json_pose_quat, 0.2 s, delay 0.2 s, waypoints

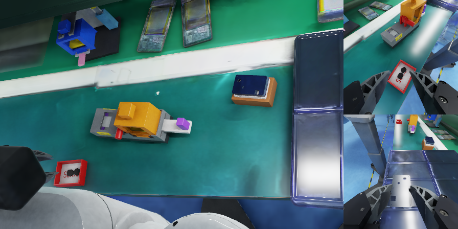R 217 -389 83, 3 70 -71, 100 1 5, 44. L 173 411 80, 38 -45 -81, -77 -64 0, 45. Camera 19 -339 817, 32 48 -82, 17 -88 -45
{"right": {"position": [0.217, -0.389, 0.083], "rotation": [0.253, -0.644, -0.663, -0.285], "gripper": 0.044}, "left": {"position": [0.173, 0.411, 0.080], "rotation": [0.130, 0.861, -0.403, 0.282], "gripper": 0.045}}

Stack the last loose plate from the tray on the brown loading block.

{"right": {"position": [0.220, -0.389, 0.101], "rotation": [0.250, -0.641, -0.665, -0.290], "gripper": 0.000}, "left": {"position": [0.174, 0.410, 0.080], "rotation": [0.131, 0.862, -0.400, 0.282], "gripper": 0.046}}
